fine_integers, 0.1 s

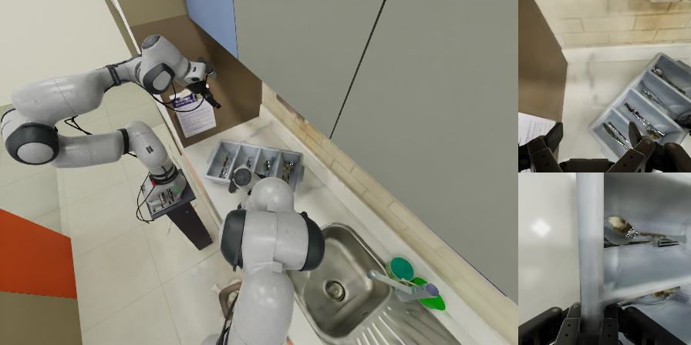R 366 154 46, 31 29 -91, 65 63 42, 23. L 351 466 393, 50 0 -86, -3 -100 -2, 89. Camera 84 -341 1009, 30 48 -82, 85 -53 0
36633,15377,4592,11307,26804,5947,2304,35123,46632,39315,-30215,532,-8175,8905

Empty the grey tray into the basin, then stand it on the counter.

35794,14560,7186,11299,26806,5955,37,35123,46632,39315,-30215,532,-8175,8907
